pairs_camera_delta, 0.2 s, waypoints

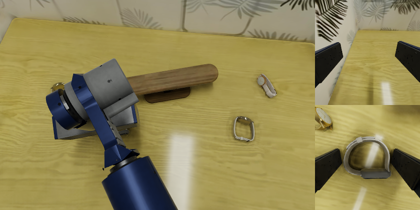R -117 55 575, 0 16 99, 98 -20 4, 83. L -459 19 472, 10 -71 69, 99 5 -9, 86. Camera 561, -5 -39 -92

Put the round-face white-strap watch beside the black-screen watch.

R: position x=+0 y=-1 z=-9 rotation rx=-0.5 ry=+0.1 rz=+0.5 grip=+1 | L: position x=+1 y=+3 z=+1
